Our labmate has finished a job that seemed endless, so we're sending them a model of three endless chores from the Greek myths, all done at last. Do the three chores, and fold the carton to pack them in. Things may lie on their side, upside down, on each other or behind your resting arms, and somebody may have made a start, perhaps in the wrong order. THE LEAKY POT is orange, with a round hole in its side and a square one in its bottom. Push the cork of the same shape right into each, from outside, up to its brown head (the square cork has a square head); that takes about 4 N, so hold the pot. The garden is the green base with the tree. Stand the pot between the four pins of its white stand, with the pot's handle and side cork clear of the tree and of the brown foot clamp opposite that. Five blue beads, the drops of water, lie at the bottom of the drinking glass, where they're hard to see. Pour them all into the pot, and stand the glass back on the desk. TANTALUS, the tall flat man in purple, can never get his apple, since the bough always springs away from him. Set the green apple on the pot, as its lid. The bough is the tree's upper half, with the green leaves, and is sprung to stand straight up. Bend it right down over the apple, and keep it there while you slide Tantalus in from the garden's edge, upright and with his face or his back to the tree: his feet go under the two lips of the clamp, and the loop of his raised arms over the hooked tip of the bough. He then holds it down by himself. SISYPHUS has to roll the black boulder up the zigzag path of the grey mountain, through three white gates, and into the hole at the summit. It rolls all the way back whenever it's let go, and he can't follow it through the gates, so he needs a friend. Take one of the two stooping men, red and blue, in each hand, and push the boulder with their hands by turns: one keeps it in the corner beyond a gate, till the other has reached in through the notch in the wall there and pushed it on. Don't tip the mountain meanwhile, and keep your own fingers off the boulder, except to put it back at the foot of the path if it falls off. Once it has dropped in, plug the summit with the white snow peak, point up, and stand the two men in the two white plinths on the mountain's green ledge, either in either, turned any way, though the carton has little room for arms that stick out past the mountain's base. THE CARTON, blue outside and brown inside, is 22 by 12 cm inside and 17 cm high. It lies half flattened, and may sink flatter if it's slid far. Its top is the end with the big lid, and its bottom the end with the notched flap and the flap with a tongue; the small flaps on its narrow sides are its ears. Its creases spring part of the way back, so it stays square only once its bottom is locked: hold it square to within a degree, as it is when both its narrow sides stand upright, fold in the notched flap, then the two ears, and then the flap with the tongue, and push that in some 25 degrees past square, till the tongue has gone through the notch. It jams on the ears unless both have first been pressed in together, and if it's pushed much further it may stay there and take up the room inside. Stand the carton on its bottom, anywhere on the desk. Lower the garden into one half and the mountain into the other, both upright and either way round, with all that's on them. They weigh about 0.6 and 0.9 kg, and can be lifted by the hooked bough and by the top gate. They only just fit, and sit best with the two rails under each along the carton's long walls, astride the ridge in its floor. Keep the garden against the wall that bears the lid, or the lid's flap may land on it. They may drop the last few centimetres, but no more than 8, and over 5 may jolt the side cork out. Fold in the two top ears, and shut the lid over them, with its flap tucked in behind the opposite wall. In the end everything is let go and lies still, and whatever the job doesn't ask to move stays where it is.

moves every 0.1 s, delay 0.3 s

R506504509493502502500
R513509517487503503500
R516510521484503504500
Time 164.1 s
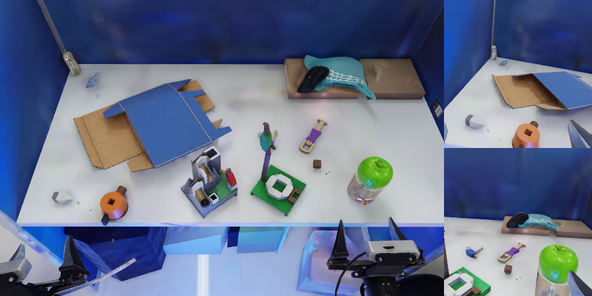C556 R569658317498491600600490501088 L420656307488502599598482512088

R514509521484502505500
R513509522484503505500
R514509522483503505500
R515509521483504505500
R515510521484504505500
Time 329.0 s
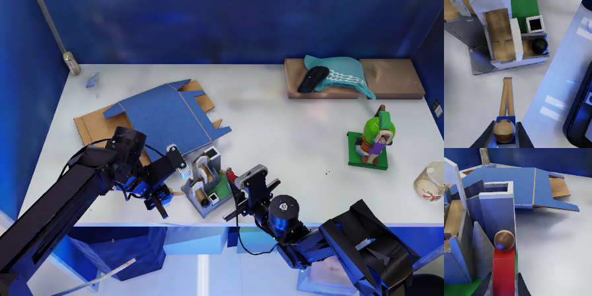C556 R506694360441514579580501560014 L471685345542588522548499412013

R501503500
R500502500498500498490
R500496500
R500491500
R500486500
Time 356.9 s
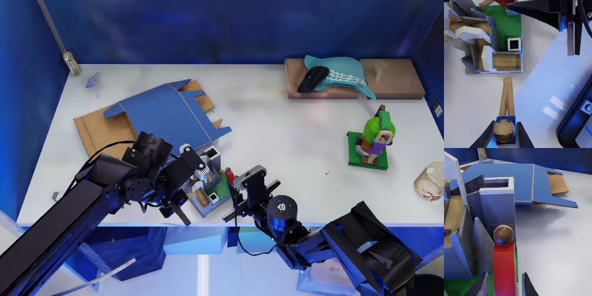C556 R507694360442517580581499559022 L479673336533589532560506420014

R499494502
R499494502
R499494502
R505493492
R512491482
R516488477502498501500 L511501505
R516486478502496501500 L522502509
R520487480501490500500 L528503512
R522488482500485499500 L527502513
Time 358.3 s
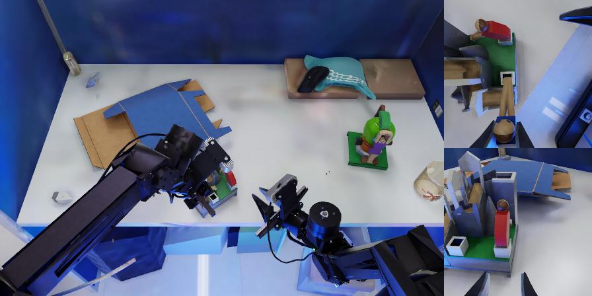C556 R522689348430520569570499571021 L492676343533589531560506420014

R503498491499491499500 L507506509
R499499495500496500500 L505507509
R498498498 L503508509
R498497499 L502505508
R499497499 L501503506
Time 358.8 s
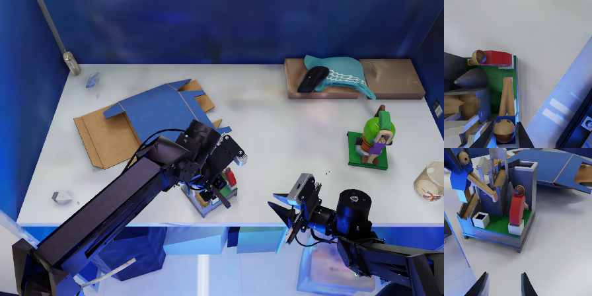C556 R529688342419525552554501584021 L499680349533589531560506420014

R499497500 L501504504
R498497499 L500506503
R498497499 L499507502
R499498500 L499505503
R499498500 L500502503
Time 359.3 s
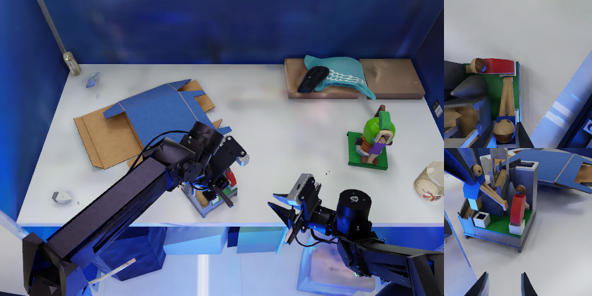C556 R529688342418525552554501584021 L500683350533589531560506420014

R499498499
R498498499
R498498499
R499498500
R499498500
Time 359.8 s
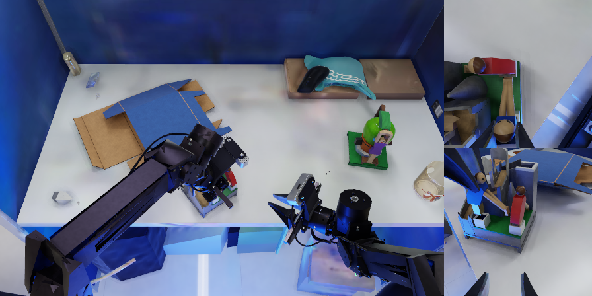C556 R529688342418525552554501584021 L500686351533589531561506421014

R498498499
R498498499
R499498500
R499498500
R499498499
R498498499
R498498500
R499498500
R499498499
R499498499
R498498499
R498498499
R499498500
R499498500
R498498499
R498498499
R499498500
R499498500
R499498500
R499498499 L499502500
R498498499 L498504500
R498498499 L498506500
R499498500 L499507499
R499498500 L500507499
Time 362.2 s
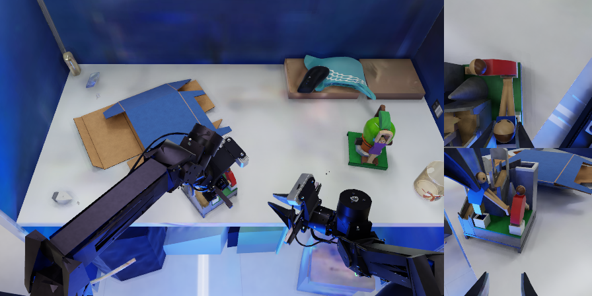C556 R529688342418525552554501584021 L500686351533589532560506420014

R498498499 L499507499
R498498499 L499507499
R499498500 L499507499
R499498500 L499504499
R499498499 L499502500
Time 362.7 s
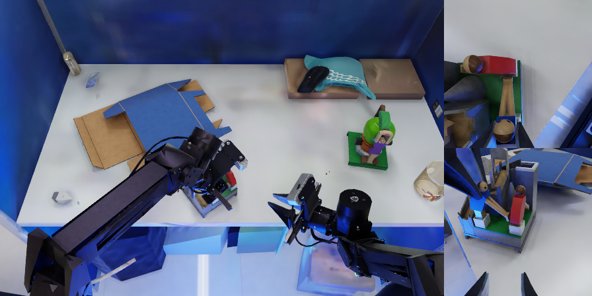C556 R529688342418525552554501584021 L500689351533589531560506420014

R498498499
R498498499
R499498500
R499498500
R498498499
R498498499
R499498500
R499498500
R499498499
R498498499
R498498499
R499498500
R499498500
R498498499
R498498499
R499498500
R499498500
R499498499
R498498499
R498498499
R499498500
R499498500
R498498499
R498498499 L500501499
R499498500 L500503499
R499498500 L500502499500500500514
R499498499 L500501499500500500507
R498498499 L500500500500500500505
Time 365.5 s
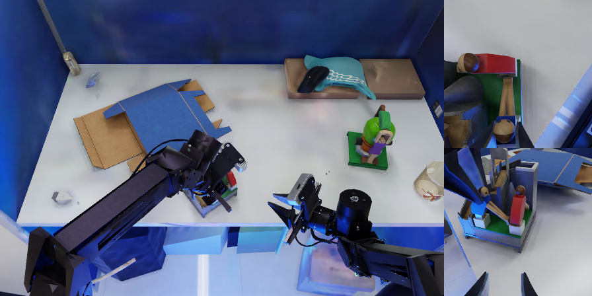C556 R529688342418525552554501584021 L500691351533589531560506420014

R498498499 L501498500
R499498500 L501498500
R499498500 L501498500
R499498499 L501498500
R498498499 L501498500
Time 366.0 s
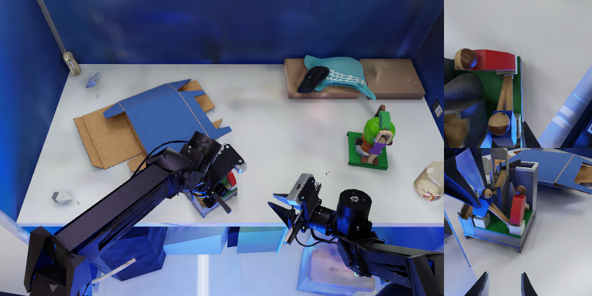C556 R529688342418525552554501584021 L499692351533589531560506420021

R498498499 L501498500
R499498500 L497486495
R499498500 L493475490
R498498499 L489468488501499499500
R498498499 L487468488501498500500
R499498500 L480483493502490500525
R499498500 L475498499503483500525
R499498499 L473507505504479500515
R498498499 L474506509505479499500
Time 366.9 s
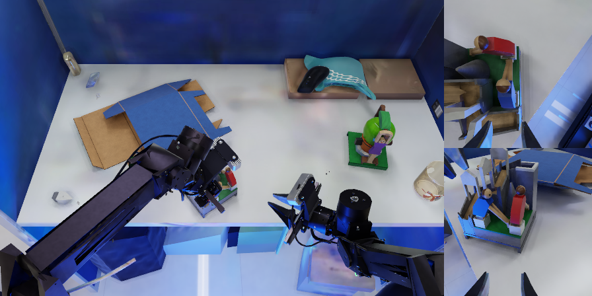C556 R529688342418525552554501584021 L495680346532588534562507422026

R498498499 L475505509506478498500
R499498500 L474505509507478499500
R499498500 L474506509507478499500
R498498499 L474505509506478499500
R498498499 L474505509506478499500
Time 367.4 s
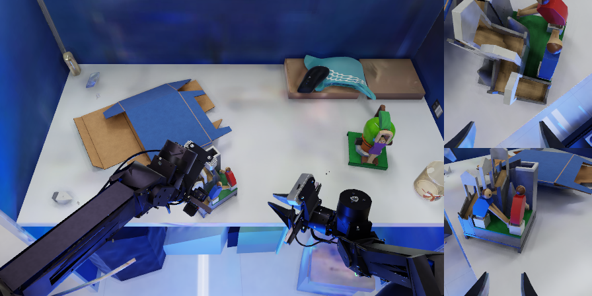C556 R529688342418525552554501584021 L481683346519587546582512444046

R499498500 L474505508507478499500
R499498500 L473506508507478499500
R499498499 L472506508507478499500
R498498499 L472506508507477499500
R498498499 L472505507507477499500
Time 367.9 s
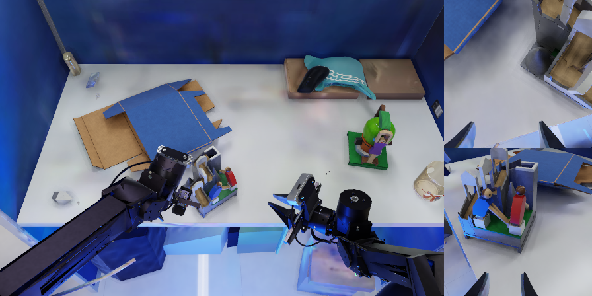C556 R529688342418525552554501584021 L469687348501583556595517474046

R499498500 L472505507507478499500
R499498500 L471506507506478500500
R498498499 L471507507506477500500
R499498499 L471509506506477500500
R499498500 L471509505506478500500
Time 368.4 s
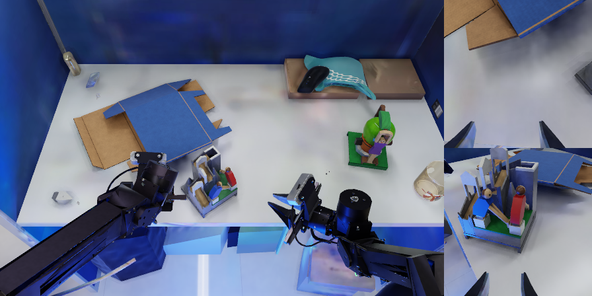C556 R529688342418525552554501584021 L455690349481578560598517508046

R498498499 L471508505506478501500
R498498499 L471509505506478501500
R499498500 L470509504506478501500
R499498500 L470507504506477501500
R498498499 L470507504506477501500
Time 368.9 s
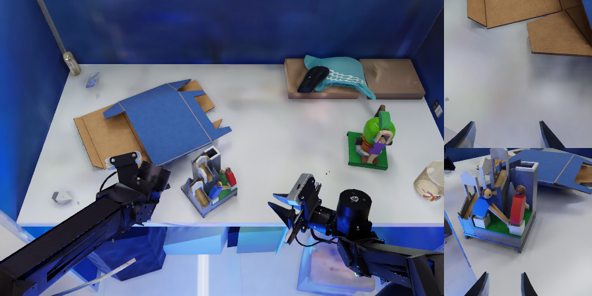C556 R529688342418525552554501584021 L442694351461573556590516541046

R498498499 L470508504506478501500
R499498500 L470508503506478502500
R499498500 L470507503506478502500
R499498499 L470507502505478502500
R498498499 L470508502505478502500
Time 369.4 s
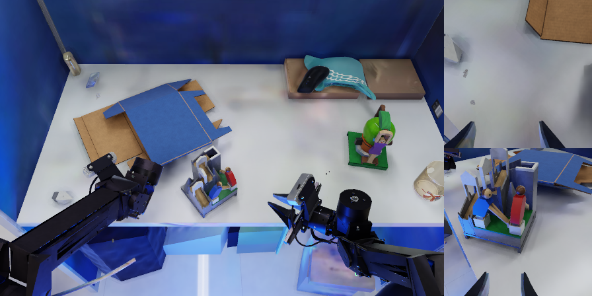C556 R529688342418525552554501584021 L429698352444569546571511570046

R498498499 L470508501505478502500
R499498500 L472507500505480502500
R499498500 L476506500504482503500
R498498499 L481505500504486503500
R498498499 L488503499502491503500
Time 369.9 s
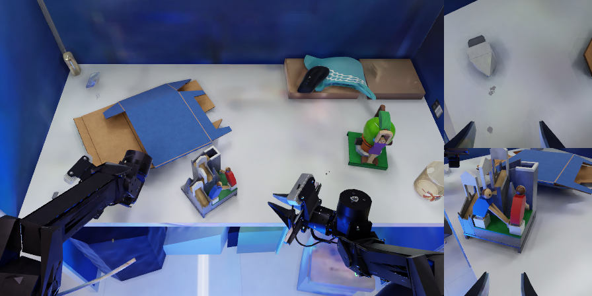C556 R529688342418525552554501584021 L416702354431566529544506590046

R499498500 L489501500502493502500
R499498500 L489501500501493502500
R499498499 L489503499501493503500
R498498499 L490503499501493503500
R498498499 L490502499501493503500
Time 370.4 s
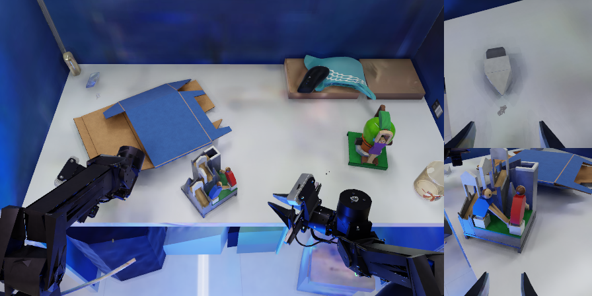C556 R529688342418525552554501584021 L410704354426565520527501596046

R499498499 L489501500501493503500
R499498500 L490502499500494503500
R498498499 L493501499500497503500
R498498499 L496500498
R499498500 L497500499
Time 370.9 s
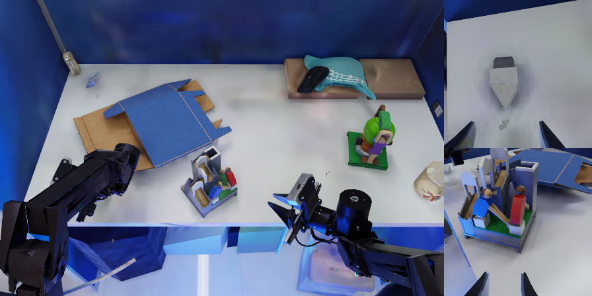C556 R529688342418525552554501584021 L406705354424564514517499598046

R499498500 L497500499
R499498499 L497499499
R499498499 L498499499
R498498499 L498499499
R498498499 L497499499
R499498500 L497499499
R499498500 L497499499
R498498499 L497499499
R498498499 L498499499
R499498500 L498499499
R499498500 L497499499
R498498499 L497499499
R498498499 L497499499
R499498500 L497499499
R499498500 L497499499
R499498499 L498499499
R498498499 L498498499
R498498499 L498499499
R499498500 L498500499
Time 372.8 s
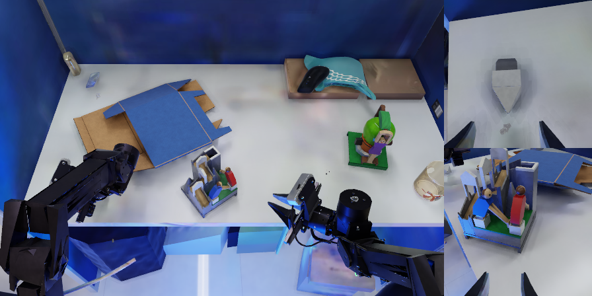C556 R529688342418525552554501584021 L405705354424564513516499599046

R499498500
R499498499
R498498499
R498498499 L491505501
R499498500 L484512502498500502500
R499498500 L480515503
R498498499 L482514503
R498498499 L485511504
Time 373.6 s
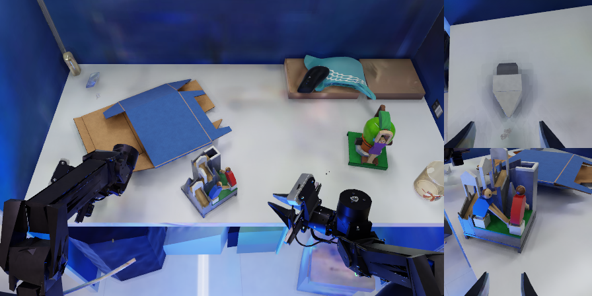C556 R529688342418525552554501584021 L404705354423563513515499599046

R499498500 L486511504
R499498500 L492507503
R499498499 L497504502
R498498499 L500502501500501501460
R498498499 L501502501500501501460
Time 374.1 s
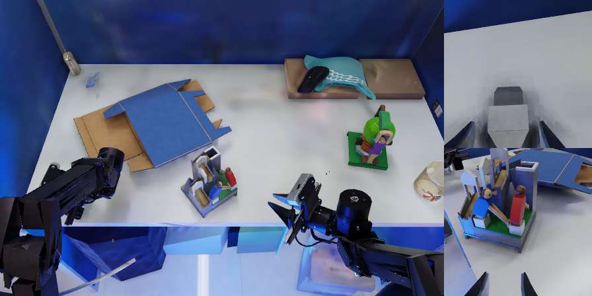C556 R529688342418525552554501584021 L395711355422562511515501599046

R499498500 L501501501499501501468
R499498500 L501501501499501500475
R499498499 L500501500499501500475
R499498499 L500501500499500500475
R498498499 L501489500
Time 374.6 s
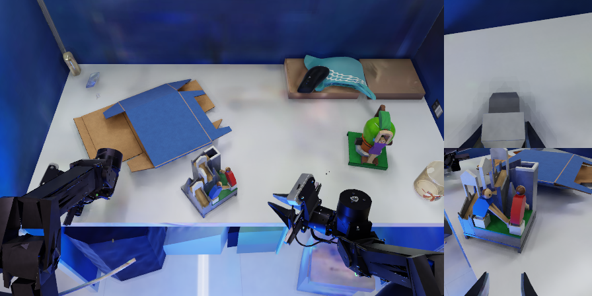C556 R529688342418525552554501584021 L395712355422561512515500599025

R499498500 L501476500
R499498500 L501467501
R498498499 L501464501
R498498499 L501478500
R499498499 L501491499
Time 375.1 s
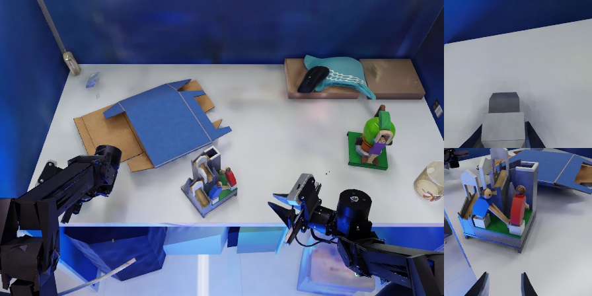C556 R529688342418525552554501584021 L394707355422561511515502599025

R499498500
R499498500
R498498499
R498498499
R499498500
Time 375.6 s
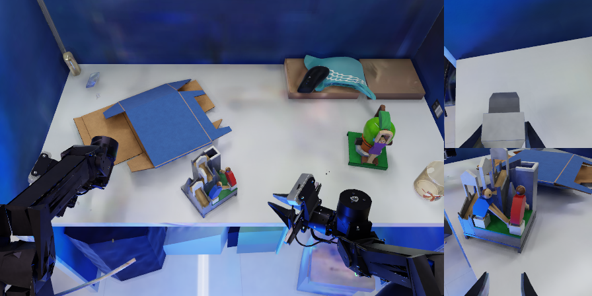C556 R529688342418525552554501584021 L394700355422561511515502599025

R499498500
R498498499
R499498499
R499498500
R498498499
R498498499
R499498500
R499498500
R498498499
R498498499
R499498500
R499498500
R499498499
R499498499
R498498499
R498498499
R499498500
R499498500
R498498499 L513497506502499494490
R498498499 L527494511504498489490
R499498500 L531496511504498488490
R499498500 L532500506502497487490
R499498499 L534499505502496486490
R498498499 L530499504501495487490
R498498499 L532499501500495487490
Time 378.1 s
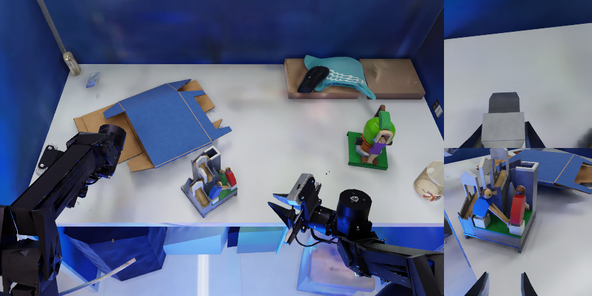C556 R529688342418525552554501584021 L404696360429569514513493599025

R499498500 L534498498500494486490
R499498500 L533497497500495487490
R498498499 L534496494499494487490
R499498499 L535496492498493487490
R499498500 L533496491498493488490
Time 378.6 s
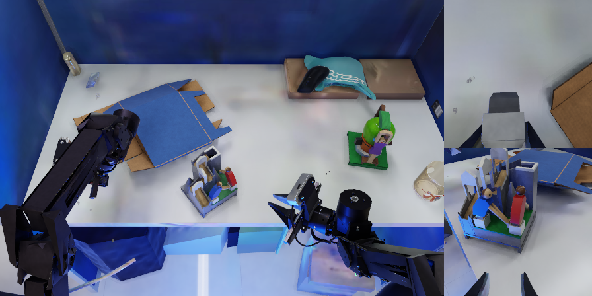C556 R529688342418525552554501584021 L419692363444582514504485599025

R498498499 L534499494500493486490
R498498499 L535500498502492483490
R499498500 L536502504505491482490
R499498500 L535504507506491482490
R498498499 L535504509507491482490
